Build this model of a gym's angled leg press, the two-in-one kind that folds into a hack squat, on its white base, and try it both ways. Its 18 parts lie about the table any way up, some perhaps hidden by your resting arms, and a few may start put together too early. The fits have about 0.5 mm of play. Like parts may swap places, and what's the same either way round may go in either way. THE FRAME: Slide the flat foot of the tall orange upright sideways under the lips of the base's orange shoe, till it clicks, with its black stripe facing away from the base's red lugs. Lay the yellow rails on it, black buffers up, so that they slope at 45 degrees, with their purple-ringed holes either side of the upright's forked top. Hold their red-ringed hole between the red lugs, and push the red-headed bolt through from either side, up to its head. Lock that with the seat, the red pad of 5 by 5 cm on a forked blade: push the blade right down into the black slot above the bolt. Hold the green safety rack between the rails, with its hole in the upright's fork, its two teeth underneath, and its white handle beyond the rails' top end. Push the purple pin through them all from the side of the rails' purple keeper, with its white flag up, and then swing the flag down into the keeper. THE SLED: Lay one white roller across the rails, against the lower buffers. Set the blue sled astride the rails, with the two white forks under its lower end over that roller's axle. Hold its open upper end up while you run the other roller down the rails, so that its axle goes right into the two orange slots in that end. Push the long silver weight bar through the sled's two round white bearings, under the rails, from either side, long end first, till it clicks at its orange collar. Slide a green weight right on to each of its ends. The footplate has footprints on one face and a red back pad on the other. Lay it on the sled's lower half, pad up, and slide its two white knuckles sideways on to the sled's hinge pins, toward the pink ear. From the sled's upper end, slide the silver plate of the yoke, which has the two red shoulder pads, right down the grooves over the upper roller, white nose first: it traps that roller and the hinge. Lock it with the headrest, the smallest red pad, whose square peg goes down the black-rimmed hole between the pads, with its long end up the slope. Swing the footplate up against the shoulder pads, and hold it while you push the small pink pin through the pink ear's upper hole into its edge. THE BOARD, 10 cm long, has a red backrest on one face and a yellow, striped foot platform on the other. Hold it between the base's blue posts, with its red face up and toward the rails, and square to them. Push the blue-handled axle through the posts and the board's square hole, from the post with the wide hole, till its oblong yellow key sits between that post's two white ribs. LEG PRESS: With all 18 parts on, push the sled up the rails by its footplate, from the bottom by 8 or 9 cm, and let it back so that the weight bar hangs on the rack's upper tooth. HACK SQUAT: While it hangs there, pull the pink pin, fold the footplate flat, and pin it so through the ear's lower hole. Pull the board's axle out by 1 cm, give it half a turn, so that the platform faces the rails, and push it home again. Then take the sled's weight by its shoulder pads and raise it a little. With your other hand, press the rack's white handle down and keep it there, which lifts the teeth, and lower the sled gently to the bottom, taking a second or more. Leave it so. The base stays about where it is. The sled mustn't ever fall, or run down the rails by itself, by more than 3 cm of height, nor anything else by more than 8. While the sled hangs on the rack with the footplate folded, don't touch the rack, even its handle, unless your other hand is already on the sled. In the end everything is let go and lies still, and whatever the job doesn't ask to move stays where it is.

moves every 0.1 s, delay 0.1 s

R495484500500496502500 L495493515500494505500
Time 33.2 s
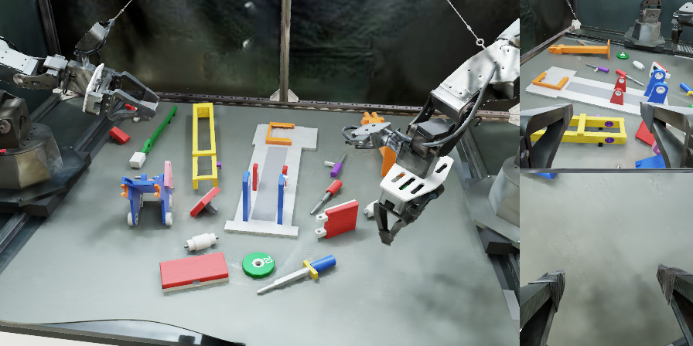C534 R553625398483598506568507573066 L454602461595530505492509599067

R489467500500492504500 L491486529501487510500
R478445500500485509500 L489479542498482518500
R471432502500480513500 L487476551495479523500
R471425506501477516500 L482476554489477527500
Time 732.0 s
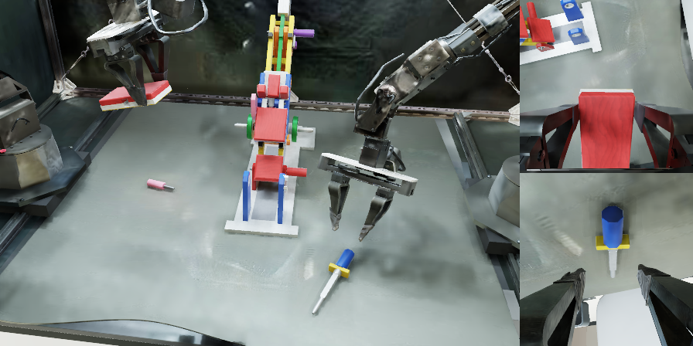C534 R536631402475589461584500446037 L460582428527596490535500594052

R504501499 L504507501
R505501499 L504507500
R505501499 L504507500
R505501499 L504507500
R504500499 L504507500
R504500499 L504507500
R503500499 L504507500
R503500499 L504507500
R503500499 L504507500
R503500499 L504507500
R503500499 L504507500
R502499499 L504507500
R502499500 L504507500
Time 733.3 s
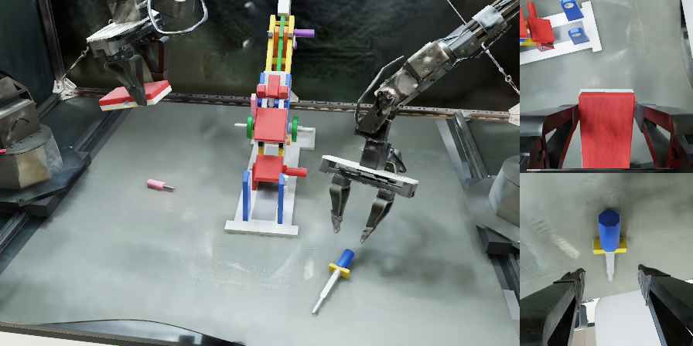C534 R537632401476589461585500447037 L460582428526596490536500593052

L504507500
L504507500
L503507500
L503507500
L503507500
L503507500
L503507500
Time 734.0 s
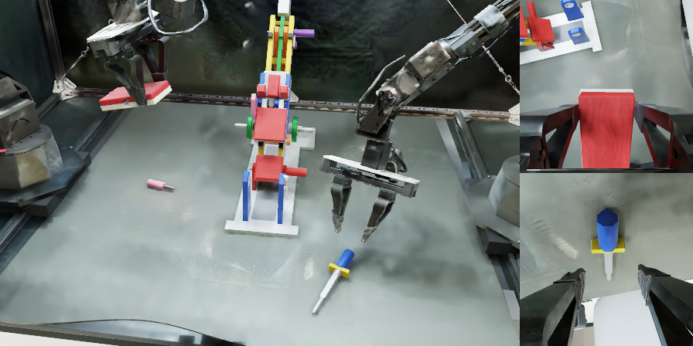C534 R537631401476589461585500447037 L460582428526596490536500593052

L503505501
L502502501
hold
hold
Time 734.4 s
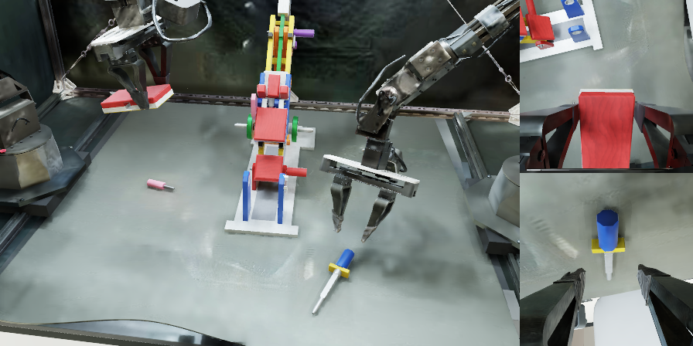C534 R537631401476589461585500447037 L461584428525596491535500594052

hold
R500502500
R500504499
R500506500
R500506500
R500506500
R500507500
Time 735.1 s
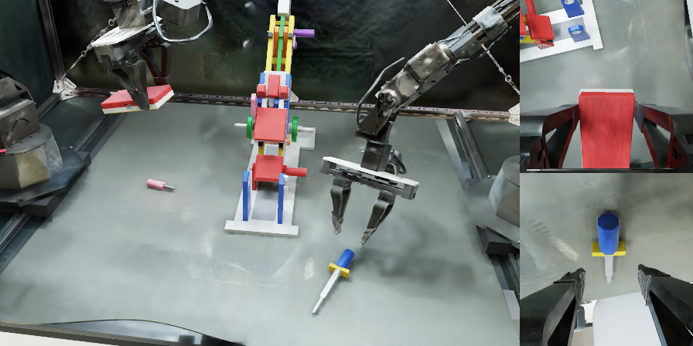C534 R537632401476589461585501448037 L461584428524597491535500594052

R500508500
R500507500
R500507500
R500507500
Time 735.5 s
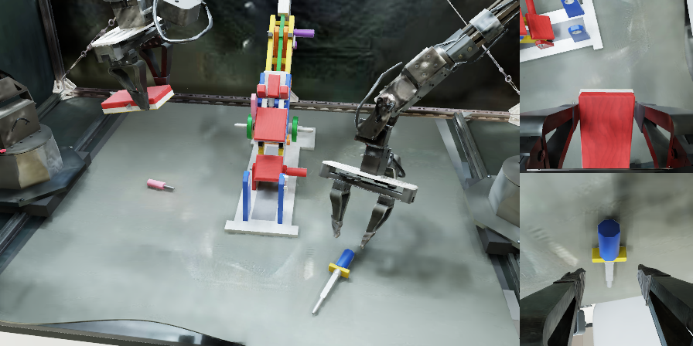C534 R537634401476589461585501448037 L461584428524597491535500594052

R501507500
R501507500
R500507500500499500500
R500507500
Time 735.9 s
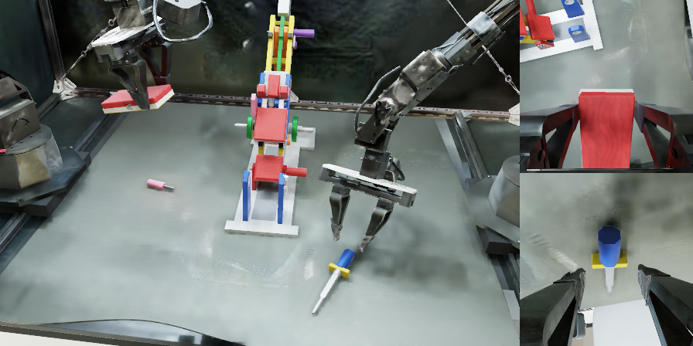C534 R537636401476589461585501448037 L461584428525597491535500594052

R500507500
R501506500
R501507500
R500507500
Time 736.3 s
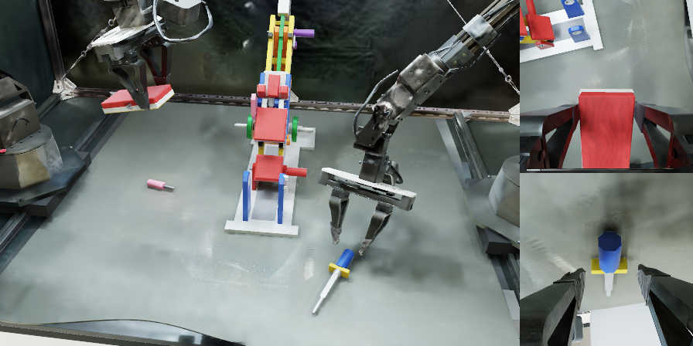C534 R537638401476589461586501449037 L461584428525597491535500594052

R500507501
R501507501
R501507500
R501507500
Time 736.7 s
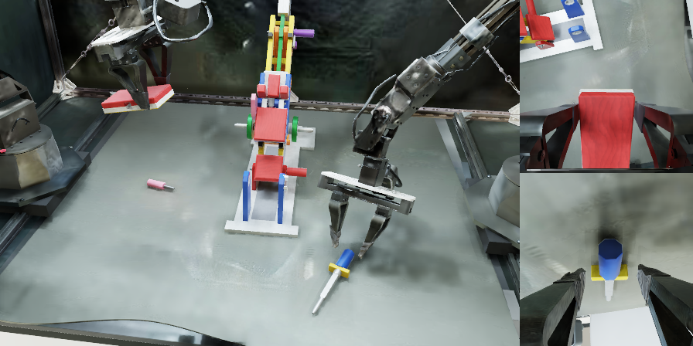C534 R537639401476589461586501449037 L461584428525597491535500594052

R501507500500500499500
R501507500
R501507500
R500507501
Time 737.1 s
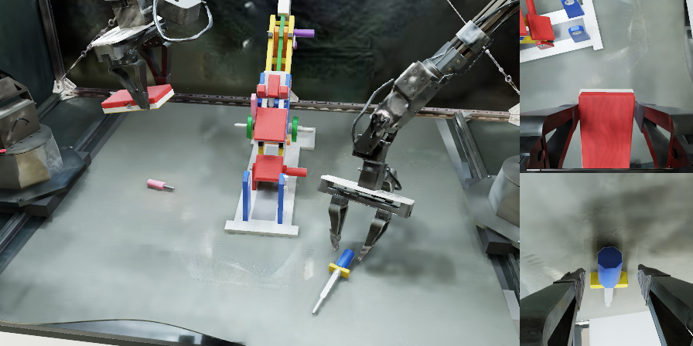C534 R537641401476589461586501450037 L461584428525597491535500594052

R501506501
R501505501
R500503501
R501502501
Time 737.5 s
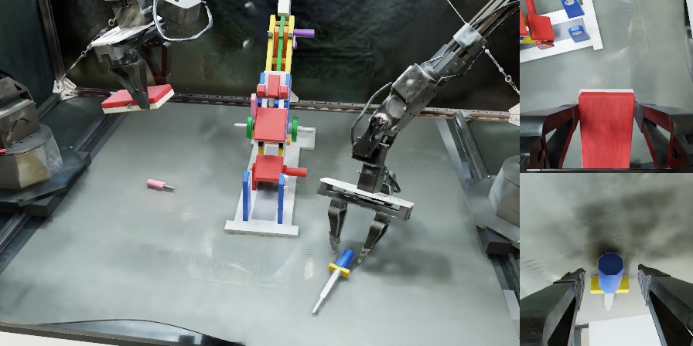C534 R537642401476589461586501450037 L461584428525597491535500594052

R501502501
R501502501
R501502501
R501502501
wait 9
R500500500500500500464
R500500500500500500464
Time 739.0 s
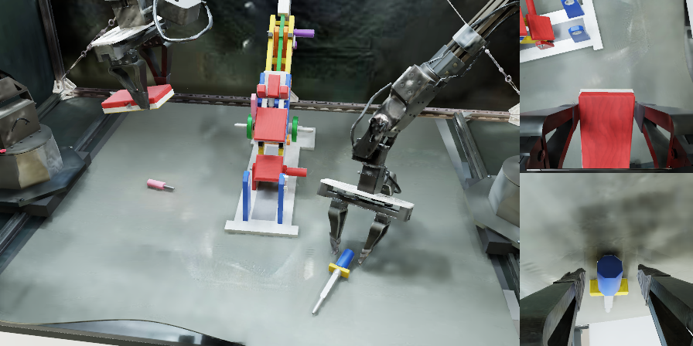C534 R537643401476589461586501449029 L461584428525597491535500594052

R500500500500500500479
R500500500500500500483
R500500500500500500483
R500500500500500500483
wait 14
R500493500
R500486500
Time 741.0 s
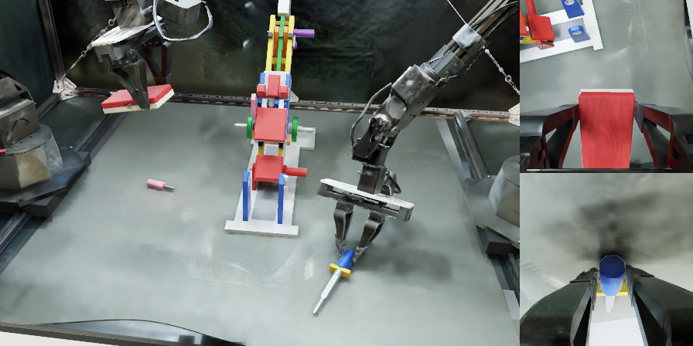C534 R537643401476589461586500449018 L461584428525596491535500594052

R500487500
R497491500
R496495500
R496496500
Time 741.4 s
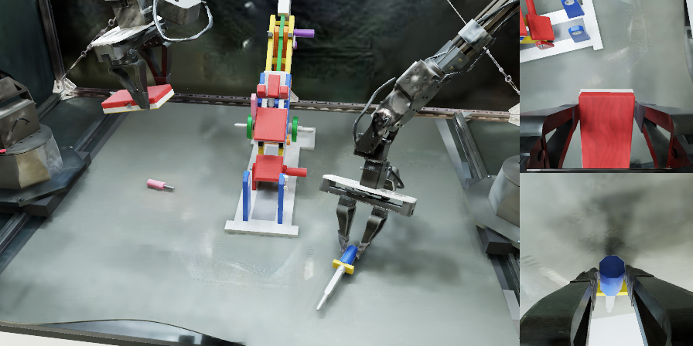C534 R538641401478589461586500449017 L461584428525596491535500594052

R496496500
R496496500
R496496500
R496496500
R496496500
R496497500
R497497500
R497498500
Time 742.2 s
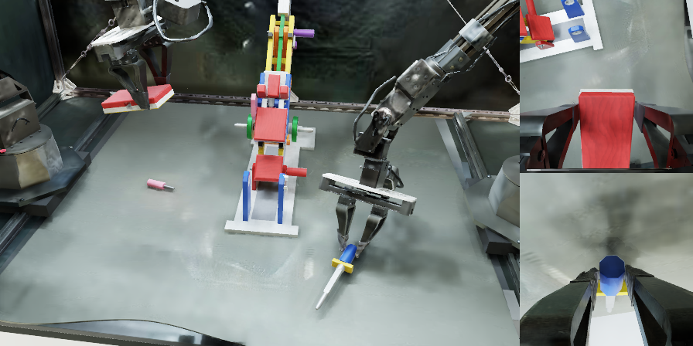C534 R537640401477589461586500449017 L461584428525596491535500594052

R498498500
R497498500
R497498500
R497498500
R498499500
R498499500
R498499500
R498499500
R498499500
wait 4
R504484504503495505490 L507492495499510503490
R508467509506490510490 L515484489497520507490
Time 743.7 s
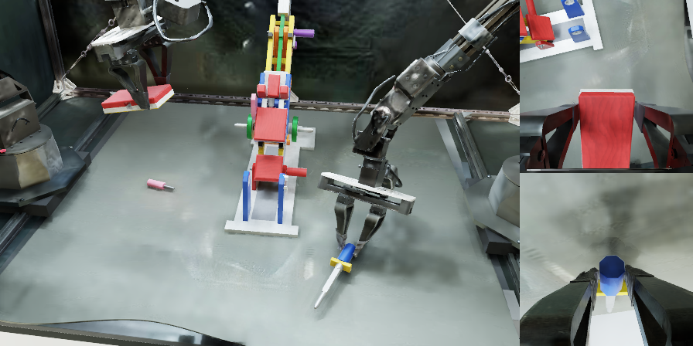C534 R537639401476589461587502450017 L461583428524597491537500593052

R515461515514479521490 L526489486493531509490
R523464519521471529490 L535497485489537508490
R523472521527466533490 L541505487484539504490
R521478521531466535490 L543508488481539501490
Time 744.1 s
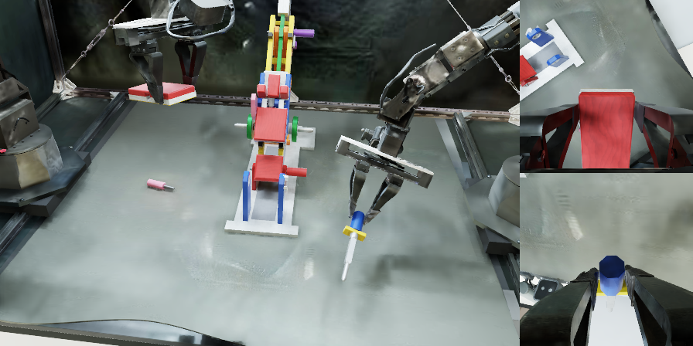C534 R541625406460586468591535479017 L471581423508597476572511569052

R510483521536467534490 L546511493478537496490
R500484521538470532490 L546512495475536493490
R490482520542471530490 L547515501473534488490
R484480518544472528490 L548517504472531484490
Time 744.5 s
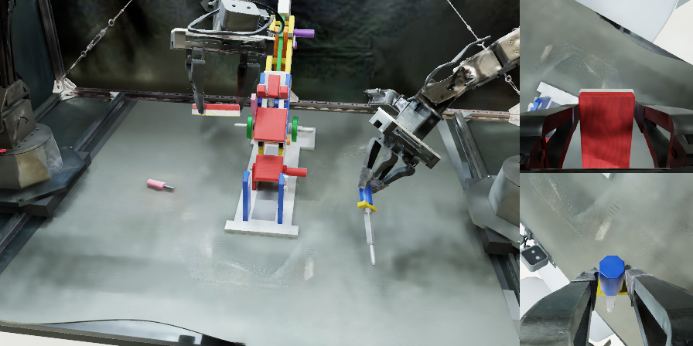C534 R542616415434573483564567539017 L488587421494587451596519521052

R479476519548475526490 L539521506476523484490
R477474521550479524490 L529525506480516486490
R477473520549483520490 L516520502488508492490
R478475518548486516490 L507513499494503496490
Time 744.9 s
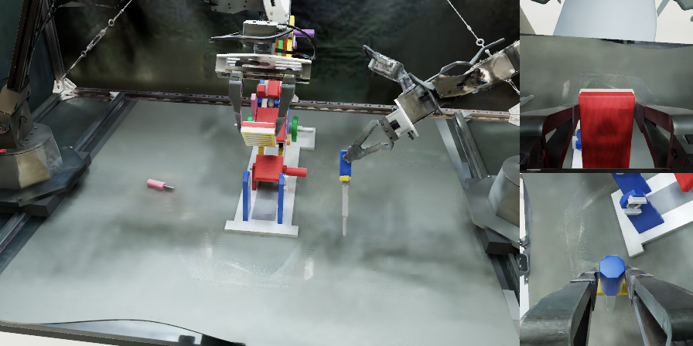C534 R534605423415553498524542588018 L501597424490573432599503489052

R482481514537492510490 L501508496497501498490
R485485511528497507490 L498509496
R490491506514499504490 L497505496
R495496501505500502490 L496500496
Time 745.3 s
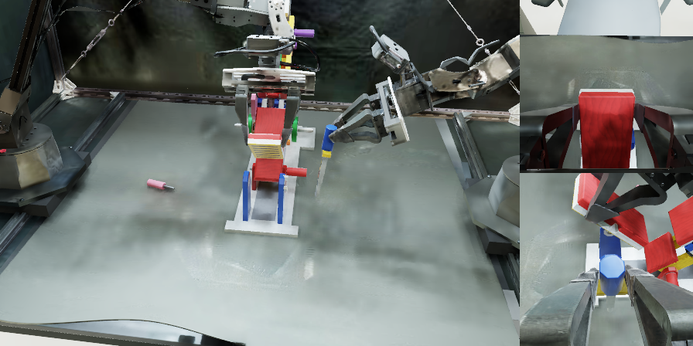C534 R528598428409540509511501599018 L503602424492572431599500488052

R497500499 L496497495
R498500499 L496496495
R498501498 L496495495
R498501498 L496495495
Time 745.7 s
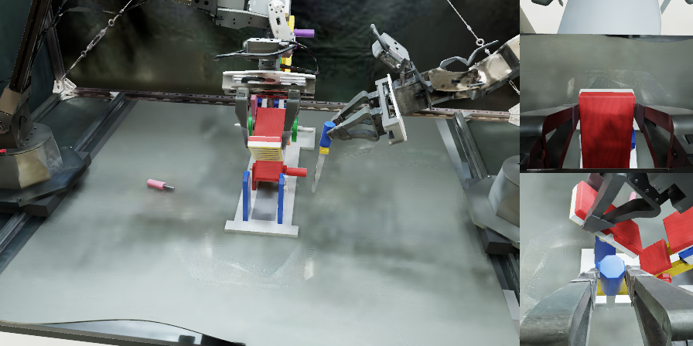C534 R528597428408539511511499599018 L503603424492572431599500488052

R498501498 L496495495
R498501498 L496495496
R498501498 L496495496
R498501498 L496495496
R498501498 L496495496
R498501498 L496495495
R498501498 L498495497
R498501498 L498495498
R498501498 L499495499
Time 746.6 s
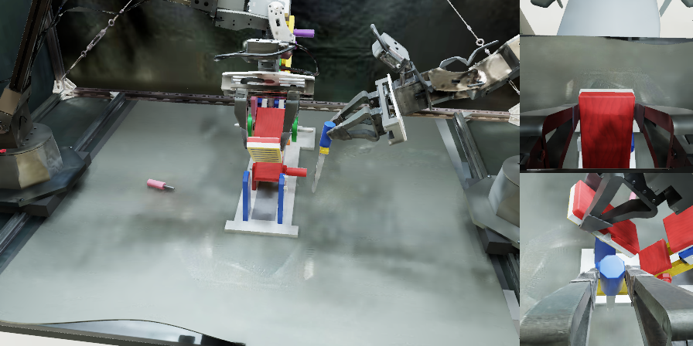C534 R528597428408539511511499599018 L503603423491571430599501488052

R498501498 L499496499
R498501498 L499496499
R498501498 L499496499
R498501498 L499496499
R498501498 L499495499
R498501498 L499495499
R498501498 L499495499
R498500499 L499496500
L499495499
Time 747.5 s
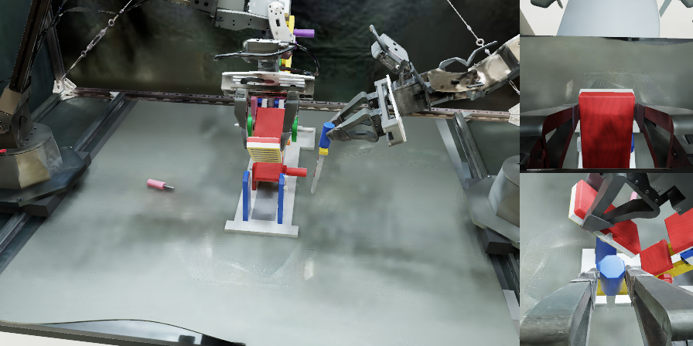C534 R527597428408539511511498599018 L502603423491570430599501488052

L499496500
L499496500
L499496500
R501502502494503498490 L500495500
R503505504486506495490 L500495500
R505514504473511492490 L500496500
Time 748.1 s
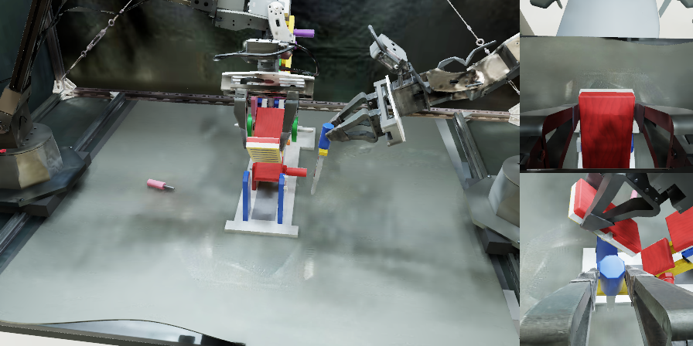C534 R527598428409541510512502599018 L502603423491570430599501488052

R507520505462516491490 L500495500
R509527505452522490490 L500495500
R510530503447525489490 L500497500
R512529501445528488490 L500498500
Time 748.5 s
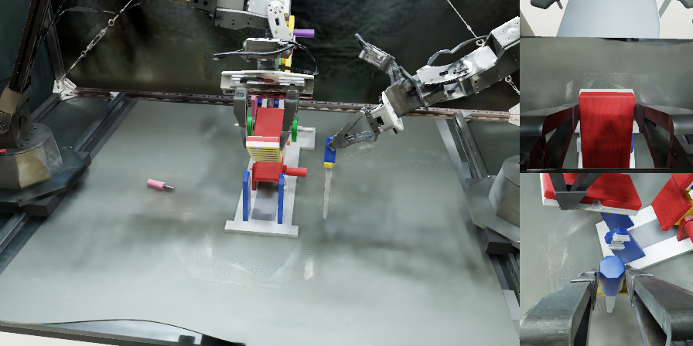C534 R530606428416555505534544583017 L502603423491570430599500488052

R512527500445529488490 L500497500
R514525499448529487490 L500498500
R515523498449530486490 L500498500
R516521498450531485490 L500498500
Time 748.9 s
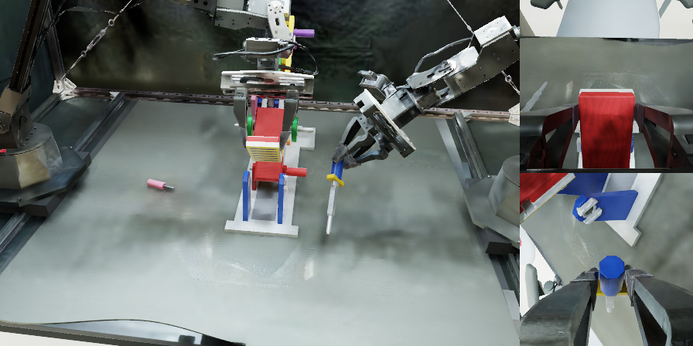C534 R534615428425566493564575519017 L502603423491570430599500488052

R517521497450532484490 L500498500
R518519497451532483490 L500498500
R520517496451533482490
R521516495451533481490
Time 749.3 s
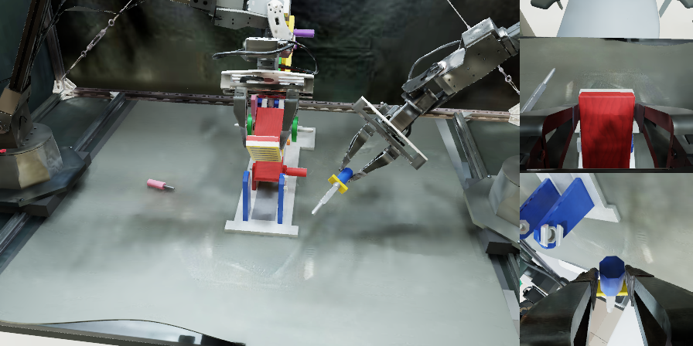C534 R538620427432571479569551448017 L502602423491570430599500488052

R521514494451533480490
R522512493452533478490
R522509493452533477490
R522507491453531477490
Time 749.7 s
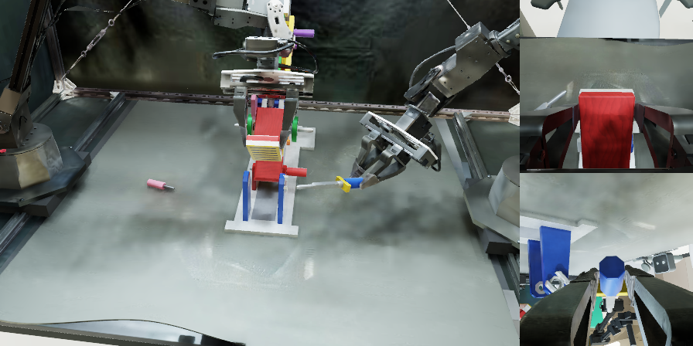C534 R543623426438570464542491410017 L502602423491570430599500488052

R520505491455530477490
R518503491462524480490
R515501492469519484490
R508501493480511490490
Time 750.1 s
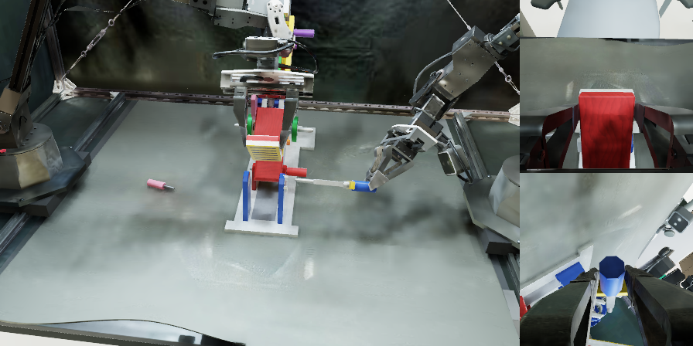C534 R548624425441564452502441419017 L502602423491570430599500488052

R501502495489506494490
R495501496494502497490
R490499498496501499490
R493498497
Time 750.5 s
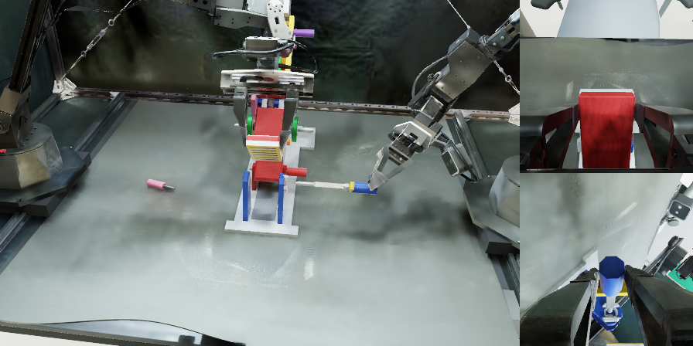C534 R547625425442563448492432427017 L502602423491570430599500488052

R497499497
R500499497
R501499497
R501498497
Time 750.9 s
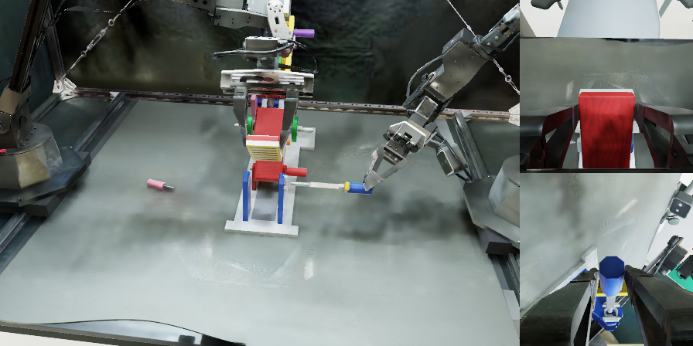C534 R546625425442563448492432427017 L502602423491570430599500488052

R501498497
R501498497
R501498497
R501498497
R501499496
R501499496
R501499497
R502499497
R502499497
R502499497
R502499497
R502499497
R502499497
R502499497
R502499497
R502499497
R502500498
R502501498
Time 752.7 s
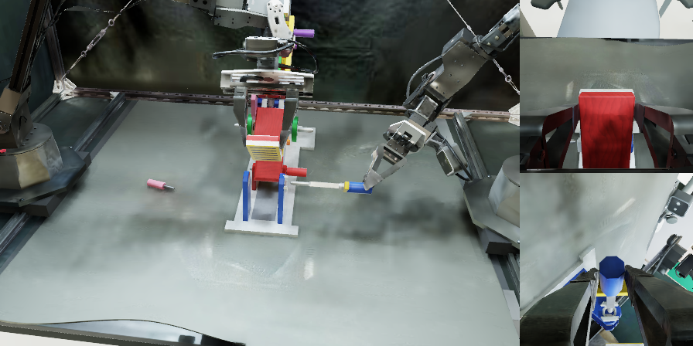C534 R546624424442562447492431428017 L502602423491570430599500488052

R502501499
R502501498
R502501498 L500502499499501501490
R502501499 L499505498498502501490
R502501499 L500505498
R502501499 L501506499
R502501499 L501507500
